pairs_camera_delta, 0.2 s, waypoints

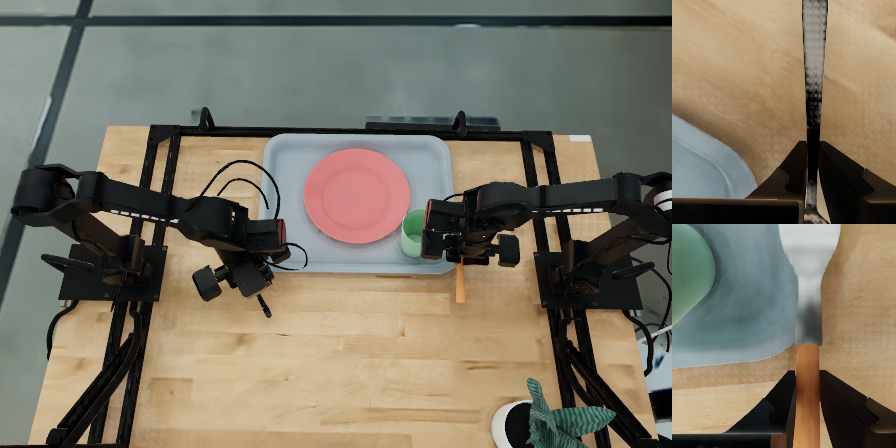R 260 78 1020, -1 45 89, 99 10 -4, 12. L -175 117 1010, 11 55 83, -87 46 -19, 5. Camera 1043, 0 -40 -92

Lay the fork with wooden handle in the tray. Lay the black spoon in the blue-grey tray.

R: position x=+5 y=-34 z=+12 rotation rx=+0.8 ry=-0.6 rz=-1.7 grip=-12 | L: position x=+12 y=-31 z=+10 rotation rx=-0.4 ry=+2.5 rz=+5.4 grip=-5
